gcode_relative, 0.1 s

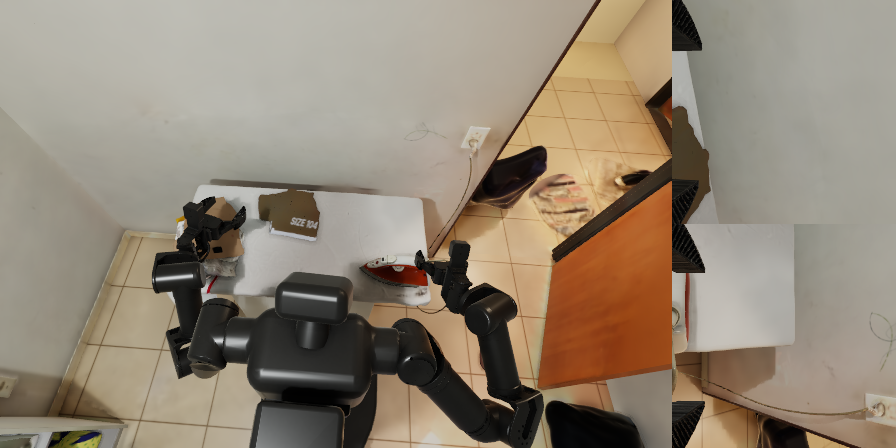R 368 -363 164, 79 3 -61, 1 -100 -3, 105. L 480 332 212, 92 -27 -27, -28 -96 2, 105. Camera -159 -45 1221, 50 1 -87, 7 -100 2

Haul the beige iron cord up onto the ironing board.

T1 G91 G1 X-17.3 Y-28.7 Z-7.7 A-1.1 B1.9 C-1.5 S105.2
